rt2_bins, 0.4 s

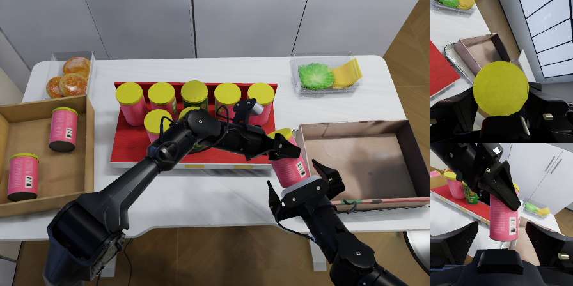R 267 -161 206, 87 24 -42, 37 -89 25, 99. L 323 -143 215, 3 -87 -49, -45 -45 77, 68. Camera -7 1 846, 48 1 -88, 1 -100 0

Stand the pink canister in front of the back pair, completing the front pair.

0 95 112 143 128 131 130 1 143 170 142 131 112 136 95
